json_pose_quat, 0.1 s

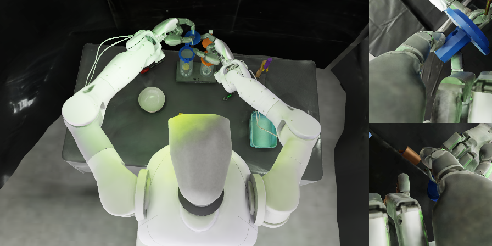R 612 11 264, 27 93 -25, -96 27 -1, 30, tips -48 -75 199, -45 -113 199, -25 -78 96, -5 -81 91, 14 -87 81. L 615 30 340, 4 -90 -43, 100 4 0, 17, tips -43 81 194, -44 108 194, -26 76 99, -5 79 94, 13 84 83. Camera -35 50 1285, 29 0 -96, 4 -100 1
{"right": {"position": [0.612, 0.011, 0.264], "rotation": [0.488, -0.479, 0.631, 0.366], "gripper": 0.030, "thumb": [-0.048, -0.075, 0.199], "index": [-0.045, -0.113, 0.199], "middle": [-0.025, -0.078, 0.096], "ring": [-0.005, -0.081, 0.091], "little": [0.014, -0.087, 0.081]}, "left": {"position": [0.615, 0.030, 0.340], "rotation": [0.386, 0.585, 0.609, -0.371], "gripper": 0.017, "thumb": [-0.043, 0.081, 0.194], "index": [-0.044, 0.108, 0.194], "middle": [-0.026, 0.076, 0.099], "ring": [-0.005, 0.079, 0.094], "little": [0.013, 0.084, 0.083]}}

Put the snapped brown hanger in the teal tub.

{"right": {"position": [0.616, 0.029, 0.259], "rotation": [0.489, -0.482, 0.630, 0.363], "gripper": 0.033, "thumb": [-0.047, -0.075, 0.199], "index": [-0.045, -0.113, 0.198]}, "left": {"position": [0.615, 0.030, 0.341], "gripper": 0.000, "thumb": [-0.044, 0.081, 0.194]}}
